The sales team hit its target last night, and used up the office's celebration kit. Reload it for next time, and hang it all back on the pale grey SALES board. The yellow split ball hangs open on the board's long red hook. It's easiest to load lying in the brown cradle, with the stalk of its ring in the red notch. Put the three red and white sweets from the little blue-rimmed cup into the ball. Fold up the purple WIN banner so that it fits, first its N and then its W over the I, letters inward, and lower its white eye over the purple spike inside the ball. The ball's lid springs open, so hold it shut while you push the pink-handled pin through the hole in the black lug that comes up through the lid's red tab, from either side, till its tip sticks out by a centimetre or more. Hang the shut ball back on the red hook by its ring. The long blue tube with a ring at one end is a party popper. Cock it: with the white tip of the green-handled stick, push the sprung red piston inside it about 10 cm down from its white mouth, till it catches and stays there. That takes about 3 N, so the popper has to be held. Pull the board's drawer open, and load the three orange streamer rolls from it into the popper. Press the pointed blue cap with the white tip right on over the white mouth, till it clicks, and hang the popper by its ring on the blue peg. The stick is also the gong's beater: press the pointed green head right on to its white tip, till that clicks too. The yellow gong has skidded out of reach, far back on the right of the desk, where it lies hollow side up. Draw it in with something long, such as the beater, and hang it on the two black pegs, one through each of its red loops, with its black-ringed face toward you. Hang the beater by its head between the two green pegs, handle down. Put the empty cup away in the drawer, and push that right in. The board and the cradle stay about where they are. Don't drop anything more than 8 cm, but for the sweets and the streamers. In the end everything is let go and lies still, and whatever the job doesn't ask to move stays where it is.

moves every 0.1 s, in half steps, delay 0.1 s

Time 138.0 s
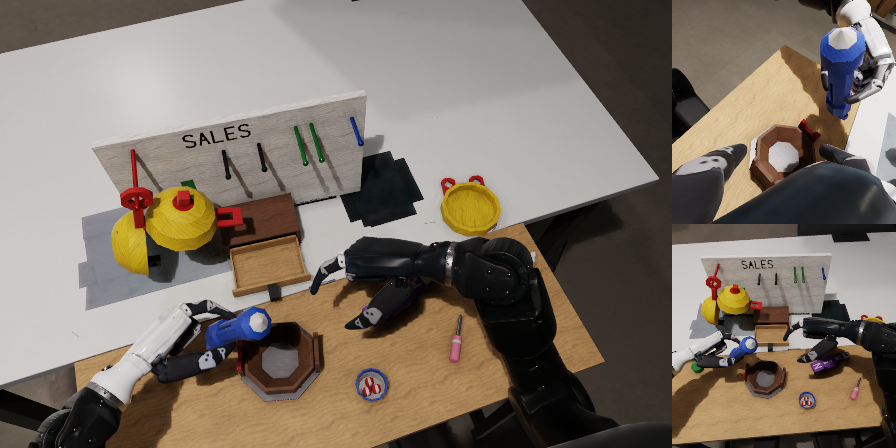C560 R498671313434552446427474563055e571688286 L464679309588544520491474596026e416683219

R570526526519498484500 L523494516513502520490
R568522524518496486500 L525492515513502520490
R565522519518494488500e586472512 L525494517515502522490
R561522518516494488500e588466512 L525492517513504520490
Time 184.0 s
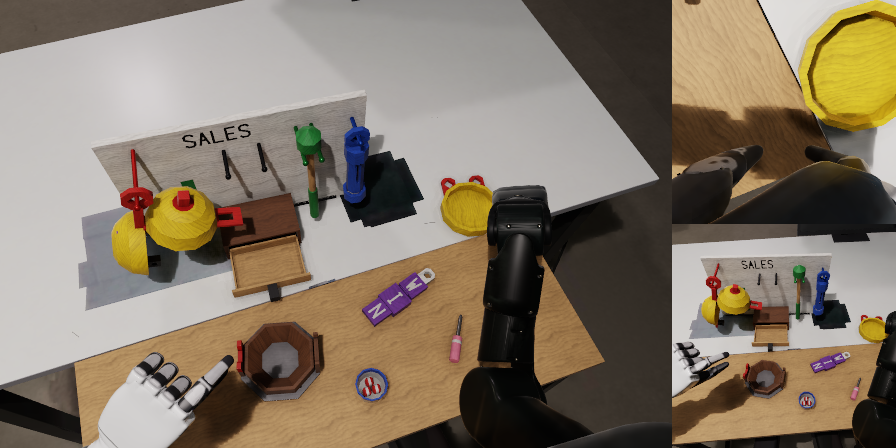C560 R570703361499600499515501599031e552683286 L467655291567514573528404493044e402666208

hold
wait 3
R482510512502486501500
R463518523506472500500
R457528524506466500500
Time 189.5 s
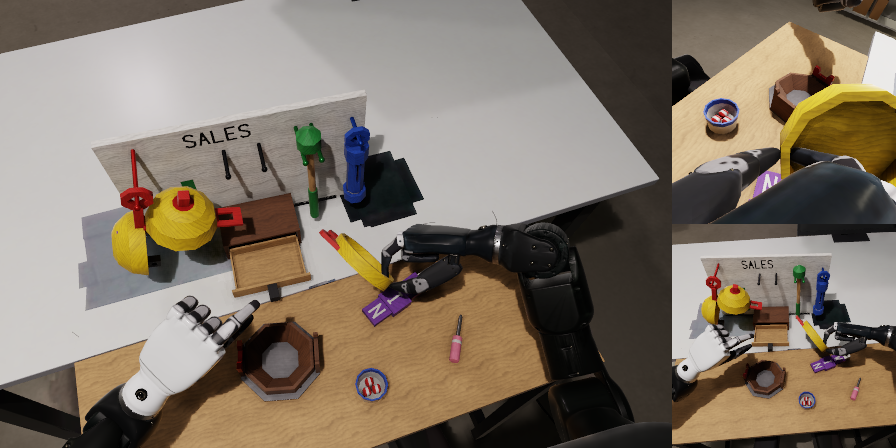C560 R517686328430543442430479568005e582690284 L471665311569516571527404495044e408671228

R478470457483480525499
R476464457482480528499e510498501
R480464458482480528499e516498500
R489474462482482520499
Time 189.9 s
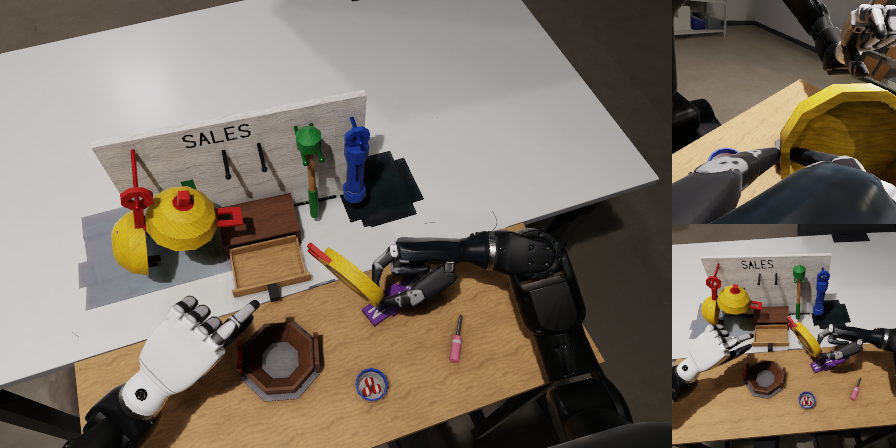C560 R513679319434520428425473561005e582690283 L471665311569516571527404495044e408671228

R493484480491490512499
R491482479490490514499
R489476472487488517499e516496502
R488478474488488515499e522494504
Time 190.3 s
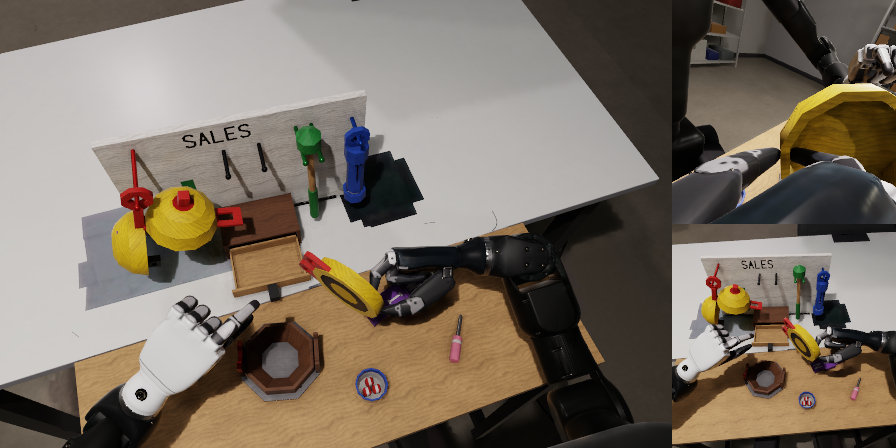C560 R512674314439505421424470557005e583690283 L471665311569516571527404495044e408671228

R499496487497494505499
R498490493496496507499
R497484489494496509499e517492506
R495484486496494509499e523490508
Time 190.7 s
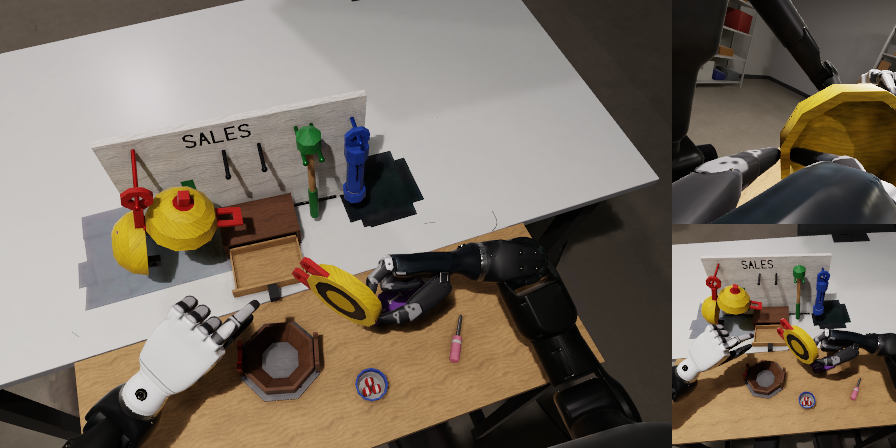C560 R511672311443496418423469555005e585690283 L471665311569516571527404495044e408671228

R499492487498494506499
R498488491496496507499
R494488490496494507499
R494488490496494507499e514490510
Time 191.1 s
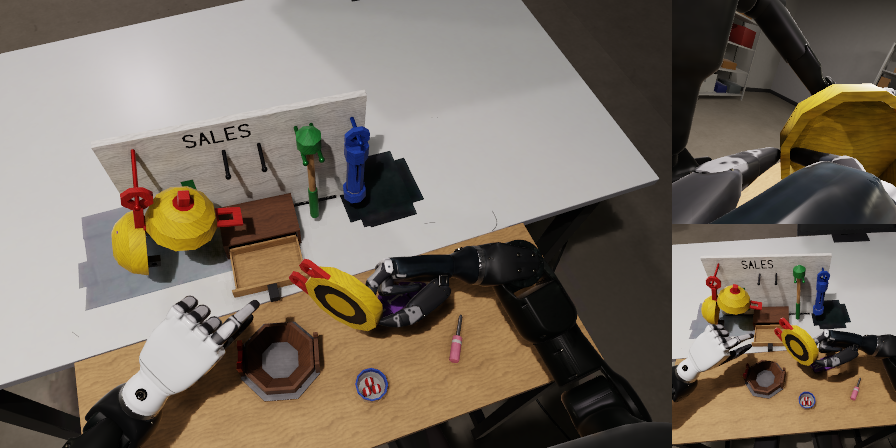C560 R511670309446490417423467554005e588689284 L471665311569516571527404495044e408671228

R494492492498496506499e516488510
hold
R499494502
R498492501
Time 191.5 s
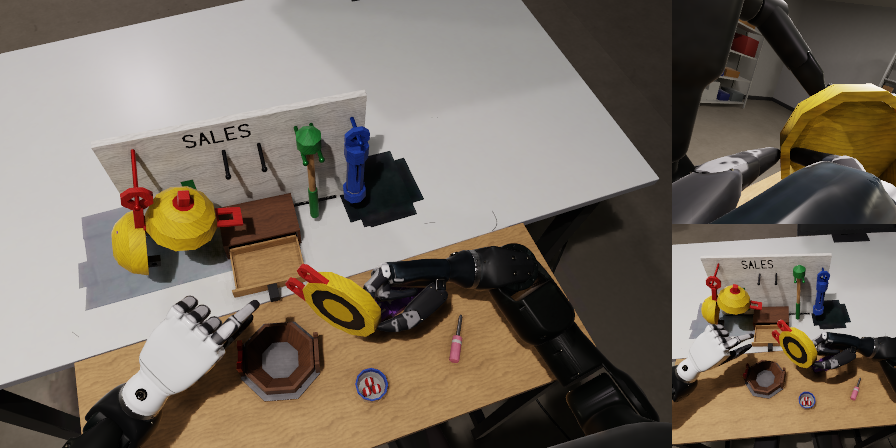C560 R510670307448487416422467553005e589688284 L471665311569516571527404495044e408671229

R498492501
R498494499
R500496500
hold
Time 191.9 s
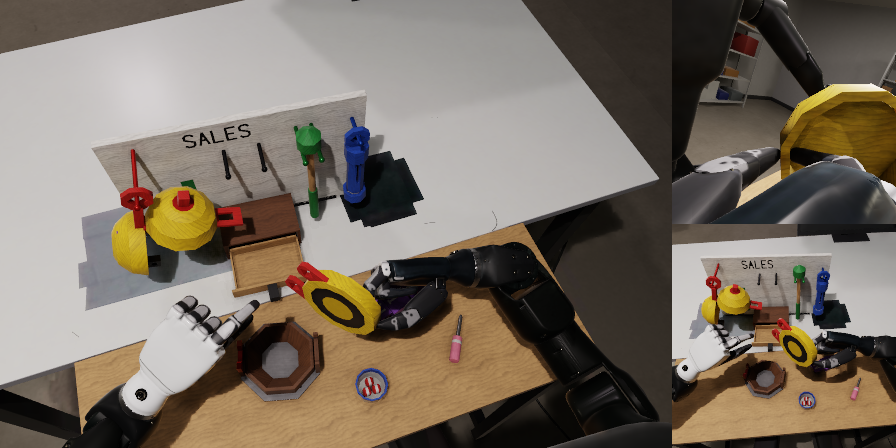C560 R510670308448487416422466553005e589688285 L471665311569516571527404495044e409671229

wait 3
L518502511
L536502522
L549504527498502501500
L547502525
L537500518
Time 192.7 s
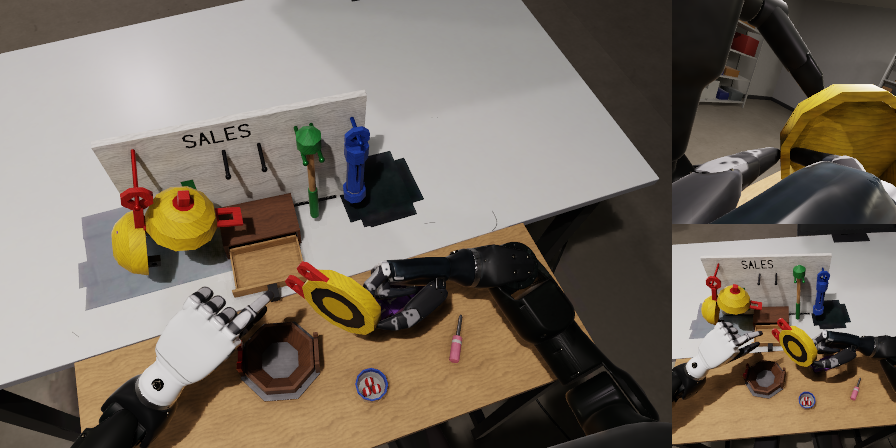C560 R510669308448487415422466553005e589688285 L477666314569516571527404496044e411672232

L529502516
L525506517
L521506516
L516504510
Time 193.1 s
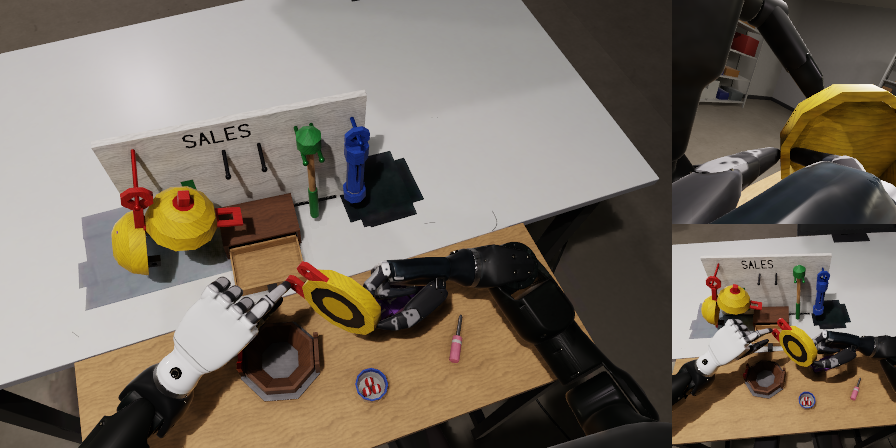C560 R510669308448487415422466553005e589688285 L481666317569516571527404496044e414674236

L514504508
L514506510
L515506512
L517506513
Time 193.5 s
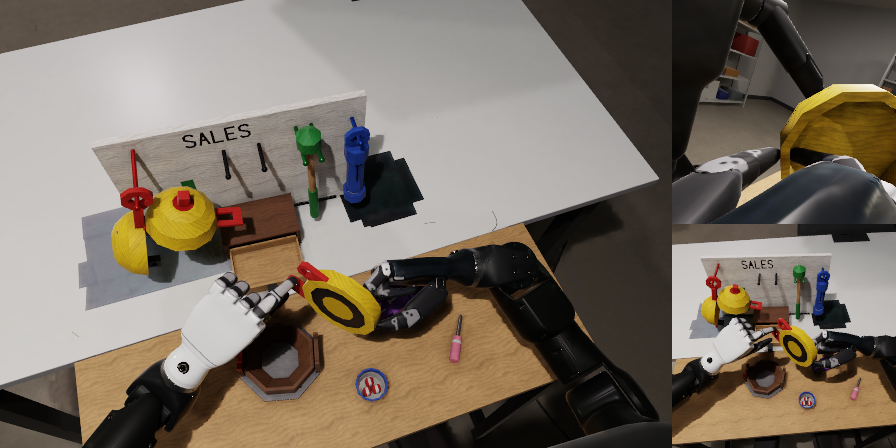C560 R510669308448487415422466553005e589688285 L483666319569516571527404496043e415674238

L514506508
L509504504499502502460
L504504501499500502460
L504502501500500500478
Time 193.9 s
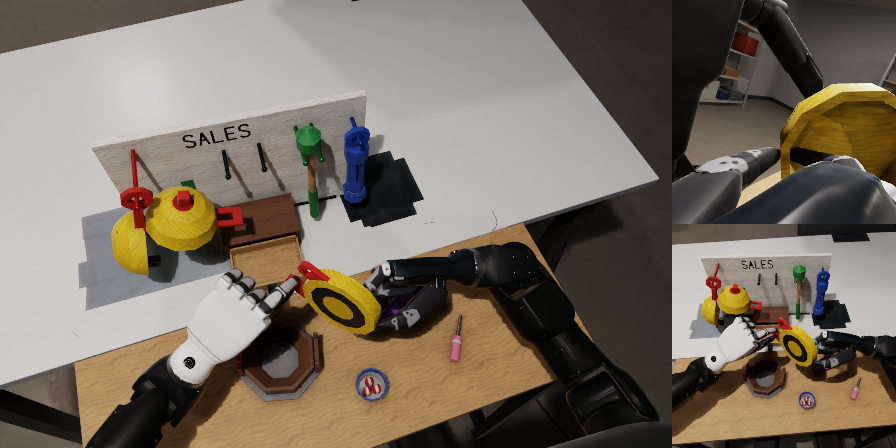C560 R510669308448487415422466553005e589688285 L484666321569516571527404496026e417675240

L504504501500500500478
L504502499500502500478
L504502499e499494504
hold
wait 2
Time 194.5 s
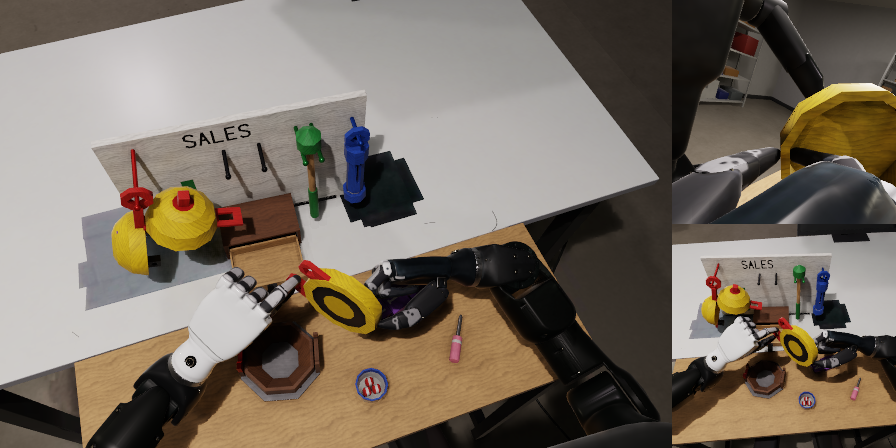C560 R510669308448487416422466553005e589688285 L485666321569516570527404496026e417674240

hold
L500502500499500502518
L500502500499500502518
L501502498500500500514
L498498501500498500505
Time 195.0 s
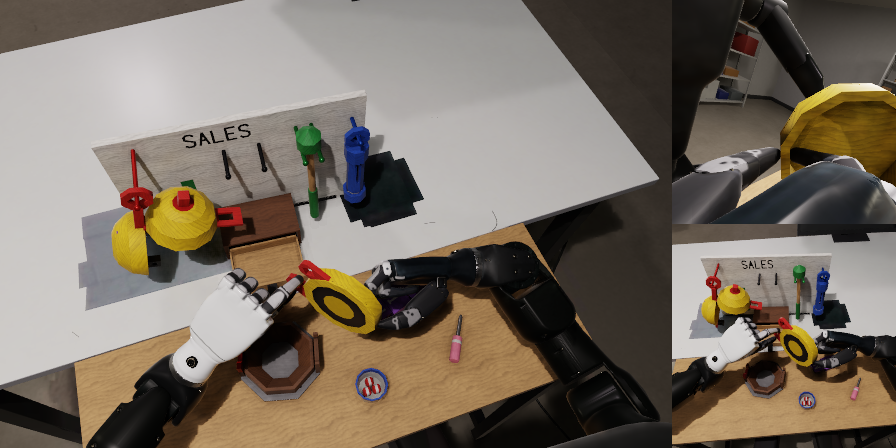C560 R510669308448487416422466553005e589688285 L485667321569517570527404496032e417674240

L498496501
hold
L498498501
L477494484
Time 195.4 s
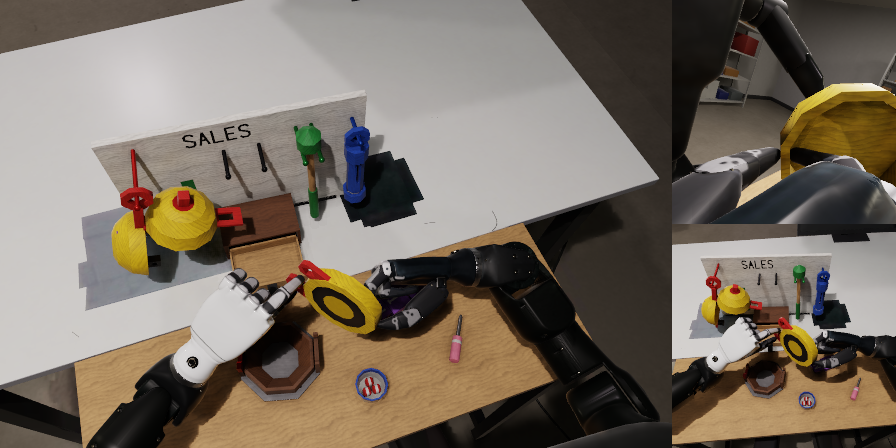C560 R510669308448487416422466553005e589688285 L485667321569517570527404496033e416674240

L460488465
L442476479495500505500
Re515492506 L436466500491502510500
Re516490508 L452468508493502511500
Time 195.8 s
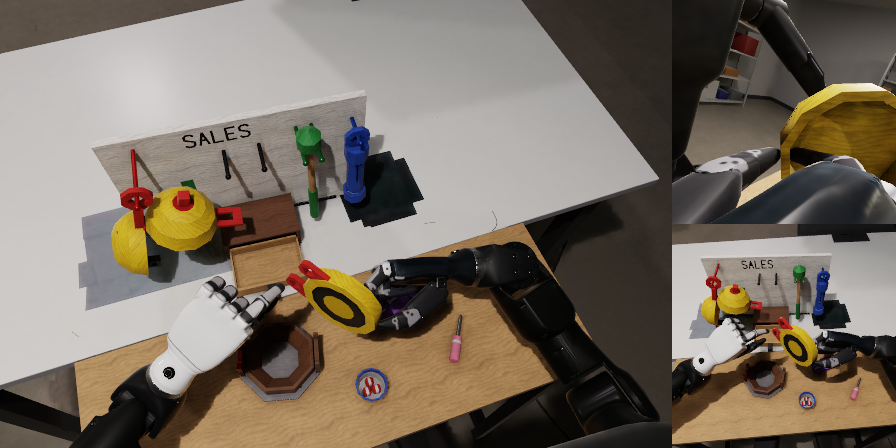C560 R510669308448487416422466553005e590688285 L478664317569520569529404499033e411670236

R511508513508506492499 L456462519493502511500
R518512525514510487499 L452460527490504514500
R520516528517512484499 L446454532490502516500e469408523
R523516531519514482499 L444446533490500516500e471398523
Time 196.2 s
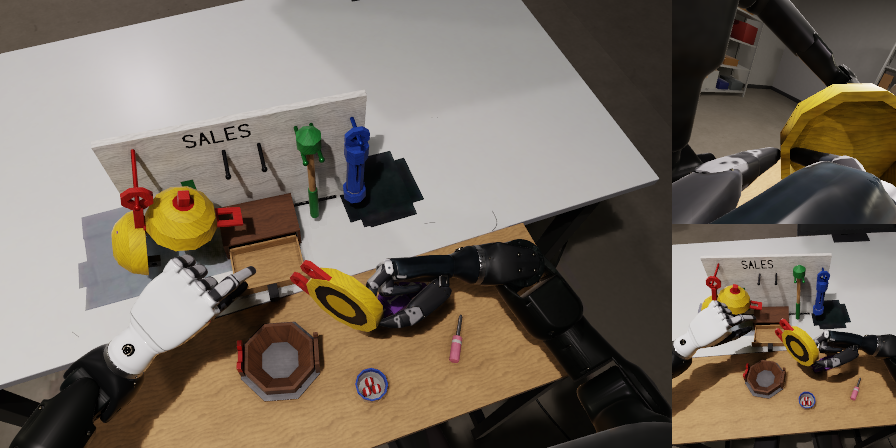C560 R512672310445495417422468554005e593685286 L469658320569530566536407505033e405659237

R525518531520514480499 L444446531489502520500
R522514526517510484499 L456452528492500516500
R523516529517512482499 L458456526485494519500
R526522536520516478499 L461458523476490523500e491366512
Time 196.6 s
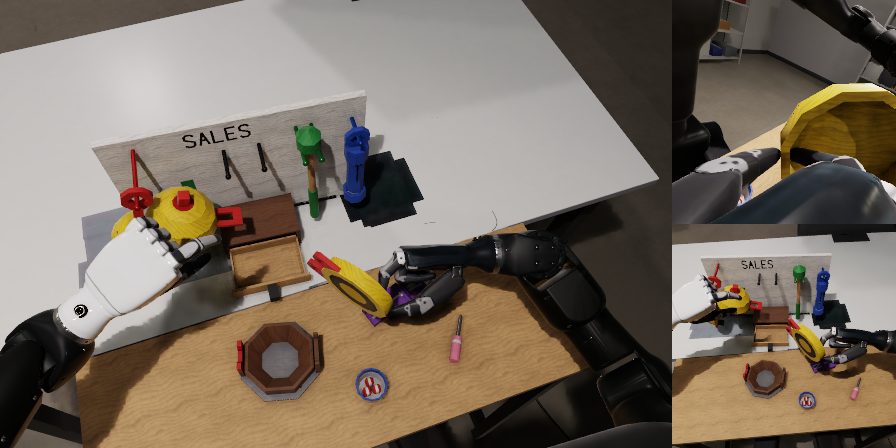C560 R516675315438513422423470556005e599682288 L459651326565543562545412514033e401641240

R531524539523518477499 L456450526476488527496
R533524540521520474499 L458446526480488528500
R533522540521520474499 L465454524481484526500
R534524538521518474499 L472456522482478522500
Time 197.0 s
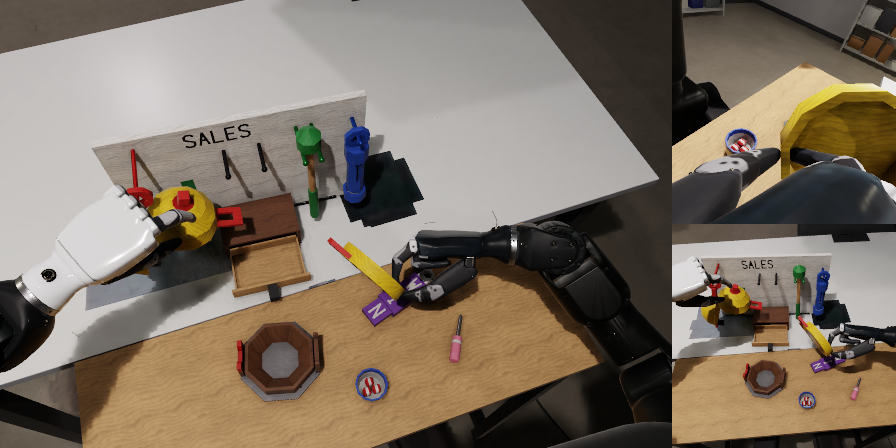C560 R521680324433535435426475563005e605678289 L451647331551565557555425536033e402617243

R534524538519520474499 L473464518481474516500
R534524538517520473499 L474478514479476515500
R534522538517520475499 L473484516480476513500
R534522538517520475499 L477484519480474511500
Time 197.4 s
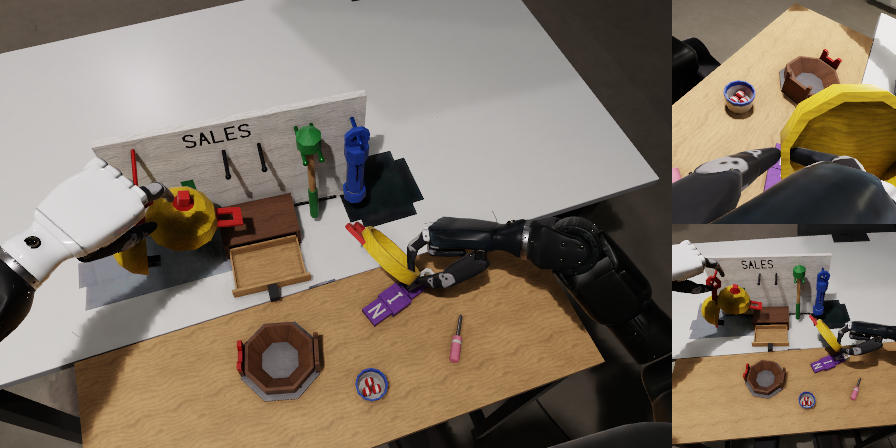C560 R527685332432555451432479570005e610675289 L444643335532579552555439557033e403605241

R534524536517520473499 L479490517479472509500
R532524535515520473499 L484492514480472507500
R532522535513520472499 L490496516481472508500
R532522537513522472499 L490498516482472506500
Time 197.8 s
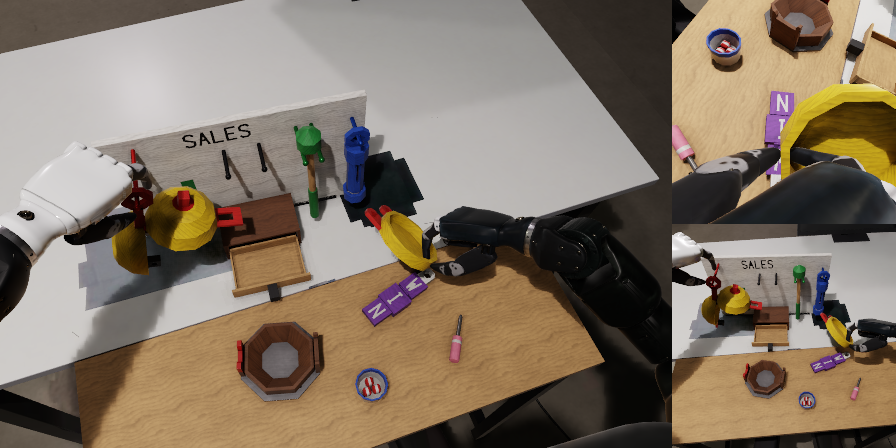C560 R534691340438572468441484579005e613672289 L437642338516588545543453577033e406599242

R532522535513522472499 L490502514480474505500
R533522533511520474499 L488506515478474505500
R533522533509520473499e471522501 L489508518478472505500
R534524536508520471499e448546495 L489506520479472503500
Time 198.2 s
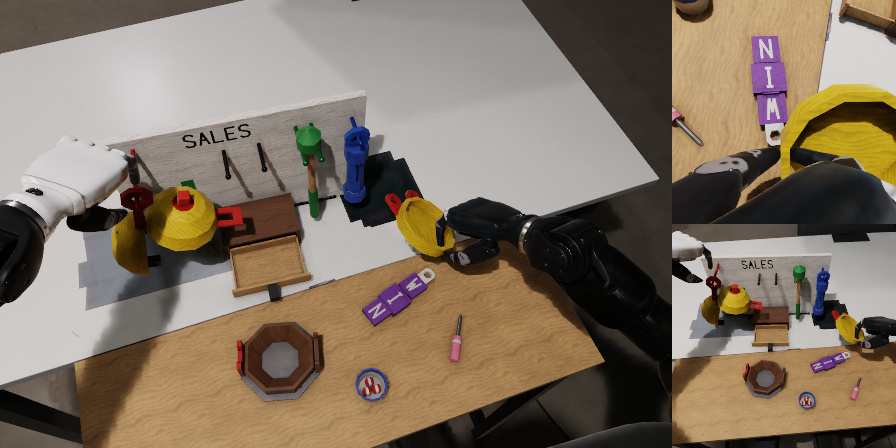C560 R540695347447583483451487586005e613670291 L434643340507594535529465589033e409596245

R518528527504520478499 L491508518477474500500
R513534522502520478499 L489510518477472500500
R520530528503522474499e444530500 L489514520477472500500
R519528530502520476499 L491514520475474500500
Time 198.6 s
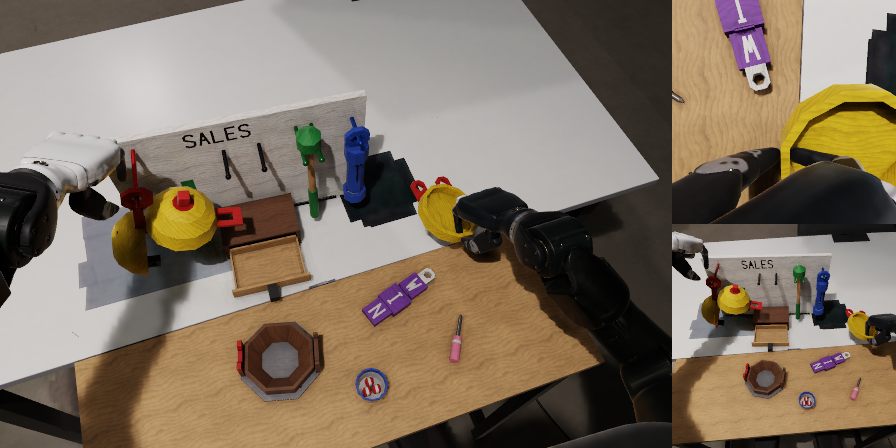C560 R551700357468595497467491594005e603677291 L429646343500598517506483598033e416593253

R516530527500518475499 L489516520475472500500
R522524533501520473499e448508509 L489516520477472500500
R519524530500520475499 L491518520477474500495
R512522526500516477499 L491518518480476499495
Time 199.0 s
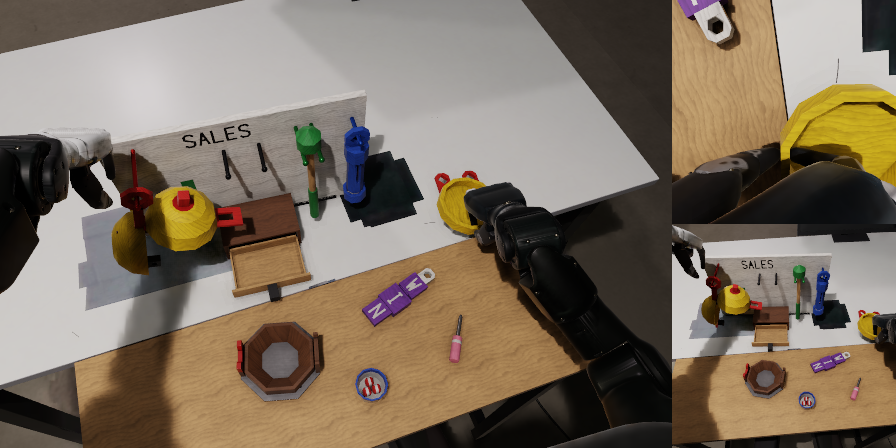C560 R558705364487599502483495598005e594680292 L425648346498600500486500599033e424593262

R507514520500510484499 L496518514485484500500
R497518512501504490499e464512497 L504512507492494500500
R498522508500500494499e466520489 L507508504
R492528500 L506506502
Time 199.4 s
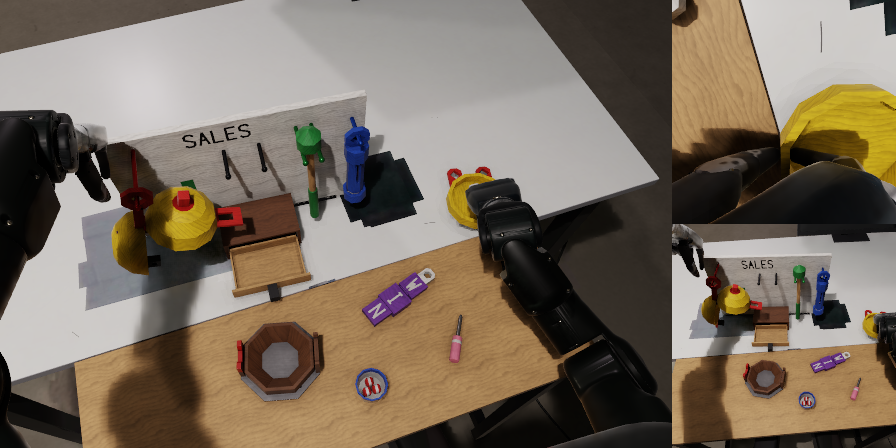C560 R561708368497600504492496600005e587680293 L423649348498600492476507597031e430595268

R494526498 L506506500e510490503
R498522501 L508504500e512488503
R498520501e473520483
R496518499e466522481 L507496504
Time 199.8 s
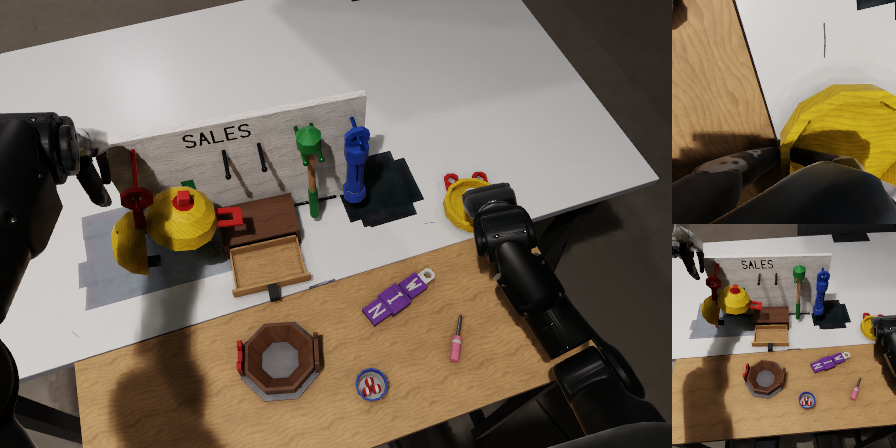C560 R561712368498600503492497600005e583683291 L423651347499599490476510597031e431595269

R487522495
R488518497
R496508501
R496506499e487506493
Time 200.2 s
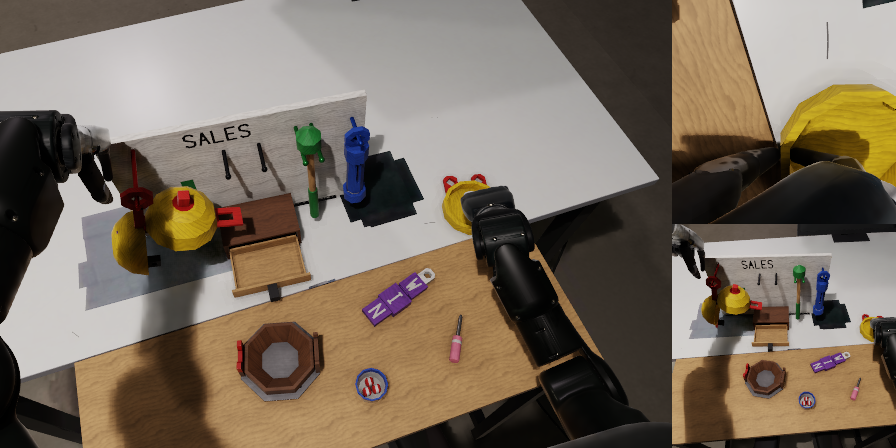C560 R561714368497600503492497600005e579685289 L424651348499600491476509597031e431595269

R498506499e489506493
R492506500
R494504498
R498504499
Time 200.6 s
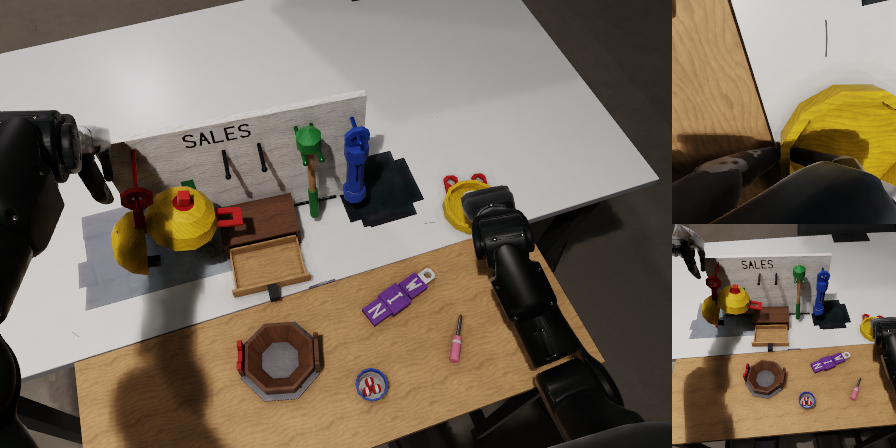C560 R561714368497600503491496600005e578686289 L424651348499600491476509597031e431595269

R499504498
R499504498
hold
hold
